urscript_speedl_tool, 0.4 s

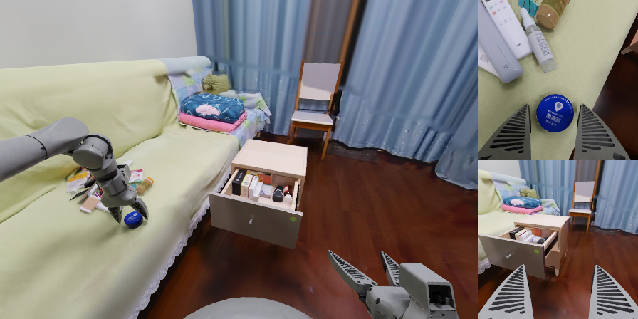R 298 457 300, 3 37 93, 100 -1 -3, 119. L -413 573 537, -3 98 18, 99 0 17, 90. Base. Camera 886, 0 50 87, 100 0 0

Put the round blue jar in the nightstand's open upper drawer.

speedl(in_tool([0.000, 0.000, 0.000, 0.00, 0.00, 0.00]), a=5) # right
rq_move(1) # right
speedl(in_tool([0.001, 0.003, 0.008, 0.00, 0.00, -0.01]), a=5) # left
rq_move(97) # left
set_base([0.000, 0.000, 0.000])
